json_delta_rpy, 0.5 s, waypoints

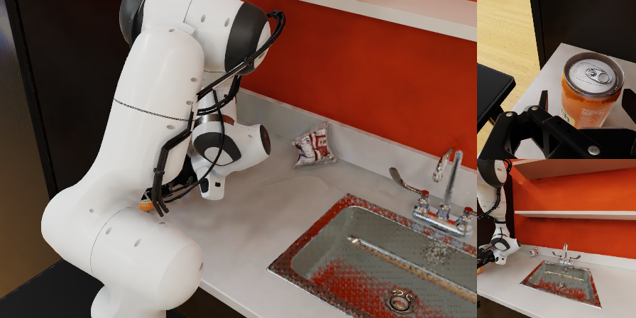R 367 362 175, -36 79 -50, 91 41 0, 84. Camera -350 -471 953, 67 51 -54, 61 -79 1

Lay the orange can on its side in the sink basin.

{"arm": {"position": {"x": 0.6, "y": 1.2, "z": -5.6}, "rotation": {"roll": -1.8, "pitch": -0.8, "yaw": -0.2}, "grip": 0.20}}
